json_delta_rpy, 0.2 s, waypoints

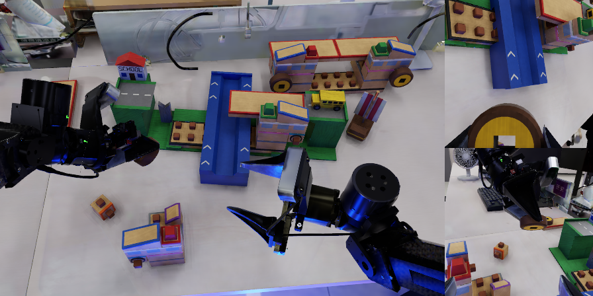R 275 -43 193, 29 96 -3, 96 -28 8, 71. L 366 122 160, 38 -68 -63, -17 -72 67, 51. Camera -2 0 710, 56 -2 -83, -2 -100 1

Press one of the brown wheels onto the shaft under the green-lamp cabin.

{"right": {"position": {"x": 2.1, "y": 4.0, "z": 4.0}, "rotation": {"roll": 0.7, "pitch": -0.9, "yaw": -0.4}, "grip": 0.82}, "left": {"position": {"x": -30.8, "y": -49.5, "z": 20.0}, "rotation": {"roll": -9.9, "pitch": 0.7, "yaw": -2.6}, "grip": 0.12}}
